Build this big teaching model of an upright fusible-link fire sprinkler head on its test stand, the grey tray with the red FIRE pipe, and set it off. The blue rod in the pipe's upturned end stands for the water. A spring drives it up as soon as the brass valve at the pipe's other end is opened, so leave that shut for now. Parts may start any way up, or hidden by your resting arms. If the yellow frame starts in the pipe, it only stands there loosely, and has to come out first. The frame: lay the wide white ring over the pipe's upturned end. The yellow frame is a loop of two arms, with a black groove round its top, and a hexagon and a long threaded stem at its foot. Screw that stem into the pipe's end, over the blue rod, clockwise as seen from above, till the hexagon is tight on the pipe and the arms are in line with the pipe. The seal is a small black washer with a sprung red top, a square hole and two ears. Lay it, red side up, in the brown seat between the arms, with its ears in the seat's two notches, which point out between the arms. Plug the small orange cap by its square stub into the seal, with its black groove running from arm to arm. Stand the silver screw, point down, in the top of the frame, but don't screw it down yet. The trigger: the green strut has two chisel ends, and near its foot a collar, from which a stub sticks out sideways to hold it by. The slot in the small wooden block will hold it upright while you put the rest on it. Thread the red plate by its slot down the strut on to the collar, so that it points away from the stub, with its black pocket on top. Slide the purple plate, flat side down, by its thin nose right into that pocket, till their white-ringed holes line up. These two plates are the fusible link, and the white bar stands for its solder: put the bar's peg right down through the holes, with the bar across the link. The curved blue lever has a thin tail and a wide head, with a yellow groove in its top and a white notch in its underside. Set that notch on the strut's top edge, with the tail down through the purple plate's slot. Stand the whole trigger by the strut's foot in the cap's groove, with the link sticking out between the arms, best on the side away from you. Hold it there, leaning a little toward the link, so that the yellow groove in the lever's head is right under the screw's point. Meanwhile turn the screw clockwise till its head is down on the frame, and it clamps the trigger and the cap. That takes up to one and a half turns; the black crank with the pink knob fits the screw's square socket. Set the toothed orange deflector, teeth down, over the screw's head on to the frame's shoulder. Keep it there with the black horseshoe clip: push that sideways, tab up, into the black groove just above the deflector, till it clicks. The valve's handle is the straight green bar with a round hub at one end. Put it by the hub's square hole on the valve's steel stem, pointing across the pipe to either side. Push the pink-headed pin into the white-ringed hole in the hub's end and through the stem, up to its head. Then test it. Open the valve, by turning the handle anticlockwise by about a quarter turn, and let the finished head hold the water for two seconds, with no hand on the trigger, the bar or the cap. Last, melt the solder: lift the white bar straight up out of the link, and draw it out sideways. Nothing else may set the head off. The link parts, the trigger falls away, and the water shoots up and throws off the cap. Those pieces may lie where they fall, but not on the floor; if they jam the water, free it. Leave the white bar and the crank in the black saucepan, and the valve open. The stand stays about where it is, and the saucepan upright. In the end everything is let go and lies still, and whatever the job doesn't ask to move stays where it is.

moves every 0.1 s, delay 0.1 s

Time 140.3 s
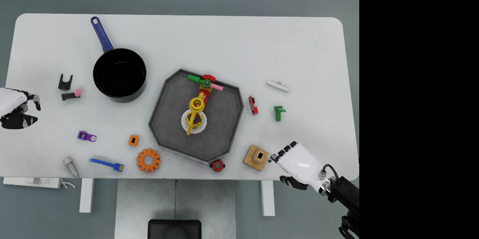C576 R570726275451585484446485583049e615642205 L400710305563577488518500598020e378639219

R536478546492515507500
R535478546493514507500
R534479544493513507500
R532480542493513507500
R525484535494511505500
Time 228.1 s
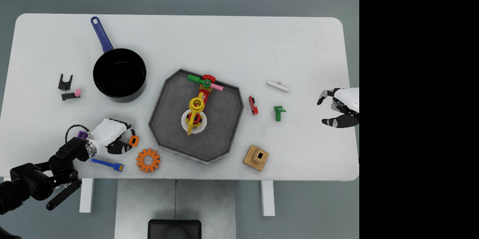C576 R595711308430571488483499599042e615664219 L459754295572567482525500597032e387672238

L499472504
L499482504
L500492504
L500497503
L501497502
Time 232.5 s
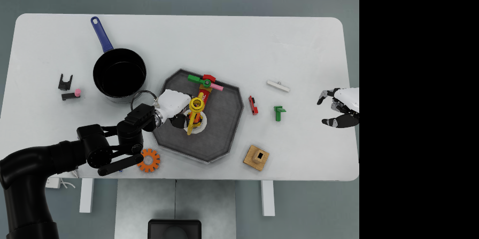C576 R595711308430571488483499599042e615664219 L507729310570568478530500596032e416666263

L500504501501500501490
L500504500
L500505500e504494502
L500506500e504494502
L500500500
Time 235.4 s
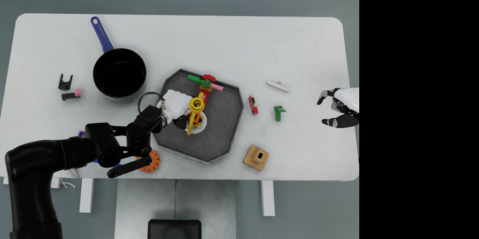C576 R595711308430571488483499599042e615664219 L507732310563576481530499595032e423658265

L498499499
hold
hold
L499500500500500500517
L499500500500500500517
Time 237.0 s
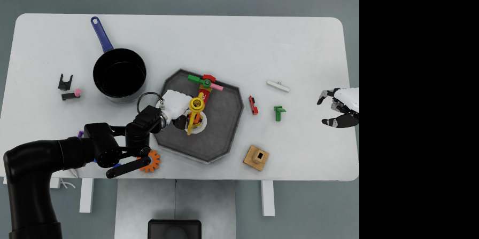C576 R595711308430571488483499599042e615664219 L506731309562576480531500595039e421656265

L480480504501501501500
L475479502502502501500e481475494
L464486494504505503500e472474489
L453491488506508505500
L445497482505509506496
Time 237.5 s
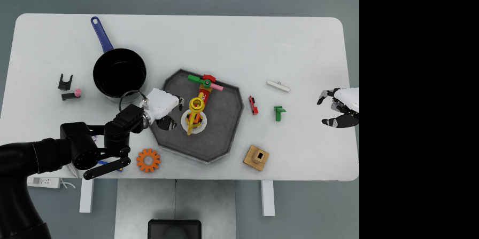C576 R595711308430571488483499599042e615664219 L491725305556580478540498592039e410648259

L440501480505509506500
L439503480506510506500
L440505480506509506500
L441507480505509506500
L441509480505509506500
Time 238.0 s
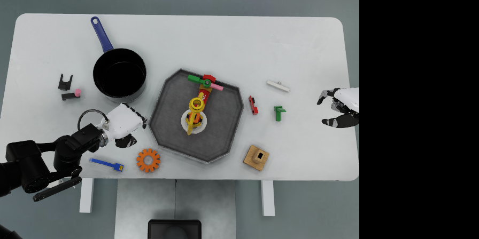C576 R595711308430571488483499599042e615664219 L462729292540588475559496581039e391642244

L441513480506508506500
L442516479505508506500
L443519479504508506500
L442520480505508506500
L445521480505508506500
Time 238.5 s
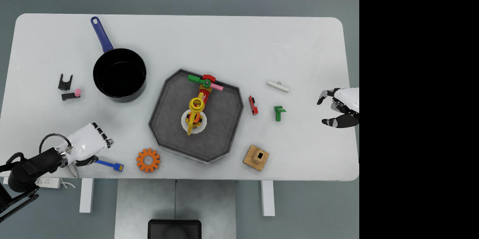C576 R595711308430571488483499599042e615664219 L435737280524594478574496567039e381641228

L448522481504507506500
L458520484503506505500
L465519486503505504500
L474515489502504503500
L479514490501503502500
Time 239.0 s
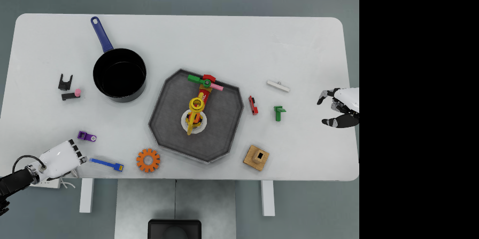C576 R595711308430571488483499599042e615664219 L415747271514597482582499557039e378642222

L489508495
L496504497
hold
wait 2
L500509500
L501517500
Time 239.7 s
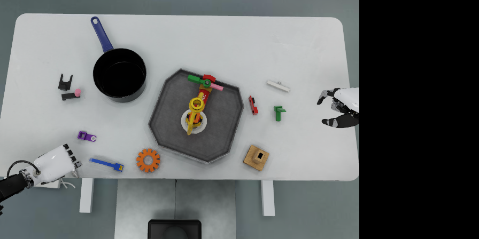C576 R595711308430571488483499599043e615664219 L412749270513598483583499556039e378644223

L501520498
L502519498
L501514498
L501510498e498510499
L501505500e497507496
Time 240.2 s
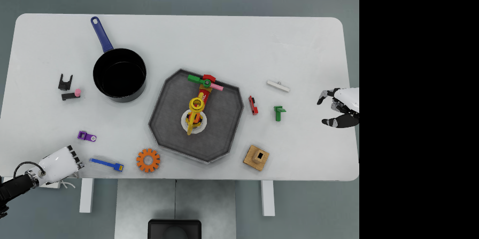C576 R595711308430571488483499599043e615664219 L413756271513598484583498556039e379649228

L497505495
L498501498
hold
L500499501500500500462
L500499501500500500462
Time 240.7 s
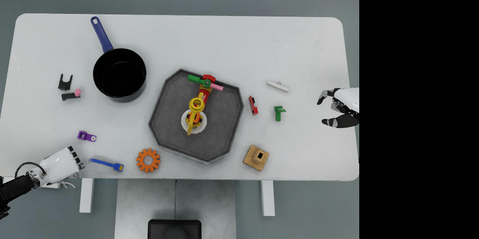C576 R595711308430571488483499599043e615664219 L413758270513598482583499556014e379650227

L500499502500500500490
L500499502500500500490
L500499502500500500490
L500499502
L500499502
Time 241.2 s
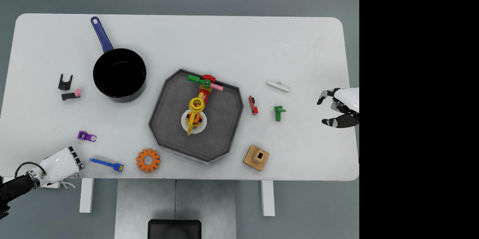C576 R595711308430571488483499599043e615664219 L413758270513597481583500556014e379650227

L500499502
L500499502
L500499502
L501500502
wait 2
L500490501
L500479501
L499473502
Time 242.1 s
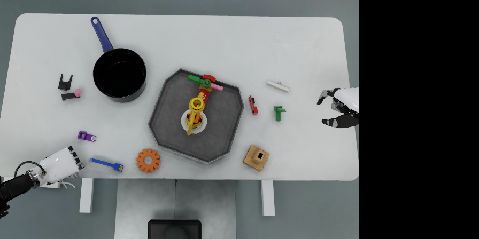C576 R595711308430571488483499599043e615664219 L413754269513597481583500556014e378648225

L499473502
L499483502
L499493503
hold
hold
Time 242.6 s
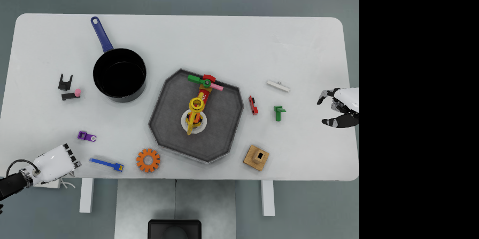C576 R595711308430571488483499599043e615662217 L412748270513597482583500556014e377643219

hold
R488495492501498502500 L503494497498493498490
R475491483503496504500 L506490493496486496490
R464490476504494506496 L509485492494481493490
R457491471504492507500 L511484492492477492490
R452491471504491507500 L512483493491476492490
R450492472504491508500 L512484493490477492490
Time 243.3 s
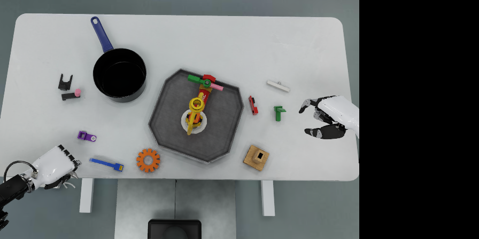C576 R577704299424563486474489596043e617657210 L417742267530593477561500579014e376641212

R448492475505491508500 L512484495489478492490
R447493476505491508500 L512485495489478492490
R445493478505491509500 L512485496488479492490
R445493481505491510500 L512486495487479491490
R442493484506490511500 L512486497486480491490
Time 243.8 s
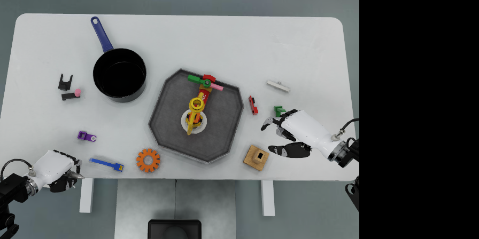C576 R550699286417552479462474589043e617653206 L423735264554581476525512596014e376638205

R441494487507490511500e499534513 L512487497485481492490
R438493490507490512500e496542520 L512487498485482491490
R438493492507489511500 L512488498484482491490
R436494495508489512500 L511489499484482491490
R436495497508489513500 L512489499484484490490
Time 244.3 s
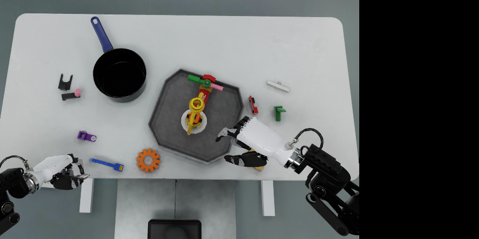C576 R517698279414539468452456576043e612674216 L430727263578559480492542591014e376638204

R436496500507489513500 L511490500483485490490
R437497502507489513500 L511490501482485490490
R441498504506490512500 L511491502482485489490
R444500506506491511500 L511491502482486489490
R455501507505493509500 L510492502482487488490
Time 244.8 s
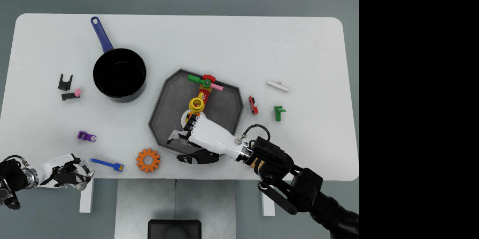C576 R488698280414526456451438561043e596695230 L436722263594534490481572567014e377638209

R463502507503494507500 L511493502482487488490
R470504501502496504500 L510495501482487488490
R472504493501498502500 L510496499481487487490
R484501494 L510496500481487486490
R495499498e499499503 L510497501481488486490
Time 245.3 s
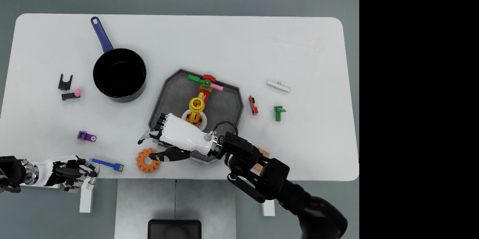C576 R474700279415522452451433556043e584701237 L443717265599506509491592538014e377639215

R500500500 L510498501481488486490
L510498501481488485490
L511498500482488484490
L511499501482488484490
L511500501482488484490e506506520
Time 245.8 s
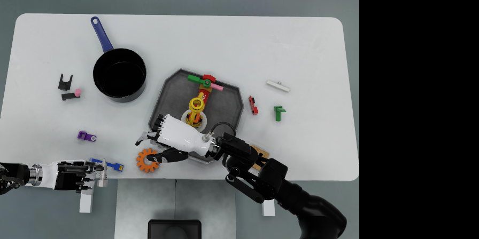C576 R474700279415521452451433556043e584701238 L449713269592482534516598509014e378642222

L511500501482488484490e507506520
L514495506485489483490
L513498503485488483490
L512501501484487483490
L513501502483487482490
